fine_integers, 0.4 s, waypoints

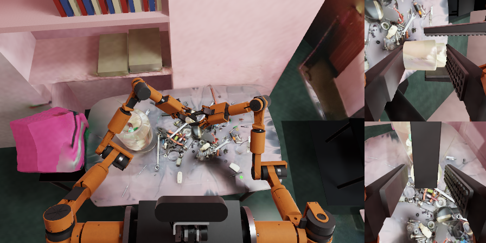R 511 -34 346, 14 72 -68, 98 -18 0, 44. L 513 -22 342, -11 -66 -74, -14 -73 67, 42. Camera -29 22 1453, 43 0 -90, 0 -100 0
51131,-3360,34558,-19097,-15876,-8436,4442,51324,-2241,34206,23965,-2178,-751,4211

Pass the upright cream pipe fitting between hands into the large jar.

50493,-5682,40446,-19102,-15869,-8427,4890,51310,-2173,37948,23954,-2169,-752,0
